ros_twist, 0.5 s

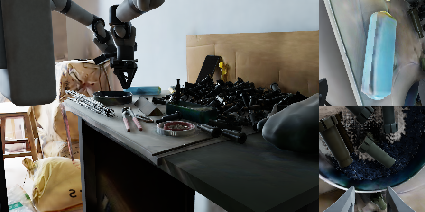R 352 195 61, 0 0 -100, 67 74 0, 31. L 471 383 88, 30 -68 -67, -34 -73 59, 89. Camera -178 -750 210, 57 80 -20, 82 -58 0

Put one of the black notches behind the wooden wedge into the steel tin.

right_twist: {linear: {x: 0.077, y: -0.114, z: -0.001}, angular: {x: -0.01, y: 0.00, z: -0.31}}
right_gripper: {position: 0.031}
left_twist: {linear: {x: 0.000, y: 0.000, z: 0.000}, angular: {x: 0.00, y: 0.00, z: 0.00}}
left_gripper: {position: 0.089}
